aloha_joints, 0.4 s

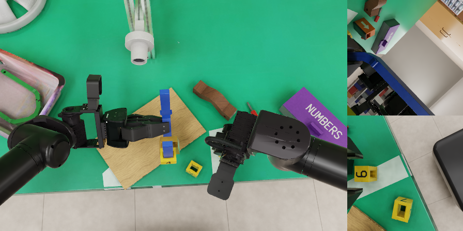R joints -63 -44 91 -103 30 -3 75, 420 -148 70, 8 -4 -100, 41 91 0, 46. L joints -54 38 -89 -68 95 9 -58, 467 16 160, 1 -100 0, -71 -1 70, 12. Camera 207 4 978, 33 -1 -94, -4 -100 0
[-0.949, 0.655, -1.553, -1.194, 1.660, 0.161, -1.012, 0.11, -1.098, -0.775, 1.584, -1.800, 0.518, -0.052, 1.315, 0.43]

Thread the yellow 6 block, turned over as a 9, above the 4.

[-0.949, 0.655, -1.553, -1.194, 1.660, 0.161, -1.012, 0.00, -1.055, -0.722, 1.624, -1.677, 0.565, -0.080, 1.225, 0.44]
